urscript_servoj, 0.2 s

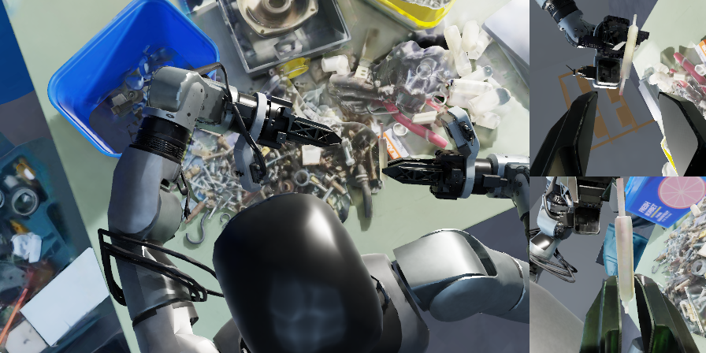R joints 21 -43 -23 -5 66 47 83, 136 -187 151, 48 88 4, 39 -17 -91, 10. L joints -96 13 -61 49 89 -81 48, 203 -122 194, -54 -76 -35, 40 14 -91, 43. Camera 38 43 1016, 18 -9 -98, -42 -91 0
servoj([0.3649, -0.7465, -0.4067, -0.0902, 1.1554, 0.8130, 1.4510]) # right
rq_move(224) # right
servoj([-1.6828, 0.2328, -1.0624, 0.8489, 1.5514, -1.4166, 0.8366]) # left
rq_move(122) # left

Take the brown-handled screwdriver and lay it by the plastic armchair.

servoj([0.3084, -0.6229, -0.3272, -0.0944, 1.2417, 0.8558, 1.4267]) # right
rq_move(255) # right
rq_move(118) # left
